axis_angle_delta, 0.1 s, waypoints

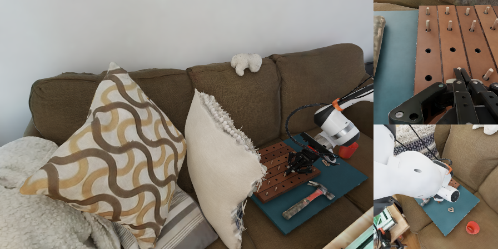R 429 -28 86, 0 82 -58, 100 1 1, 4. Camera 1 733 880, 70 -37 -60, -43 -90 5

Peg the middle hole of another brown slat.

position: 0.0 0.0 0.1; rotation: -0.78 0.26 -0.57 0.5; gripper: 1.7
